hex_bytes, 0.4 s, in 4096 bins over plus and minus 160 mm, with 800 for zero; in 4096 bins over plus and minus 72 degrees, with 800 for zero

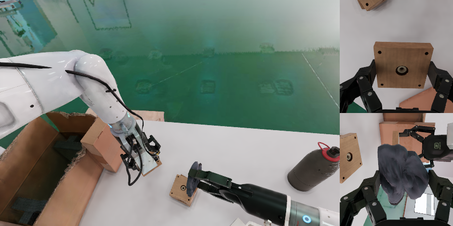R 11 537 198, -87 22 44, -20 -98 8, 73. L -152 594 287, 7 100 2, -83 7 -55, 79. Camera 712, -9 75 66, 99 12 0

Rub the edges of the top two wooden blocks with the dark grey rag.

7B179C5B48027FE802A7372B7B88B08077DD915993
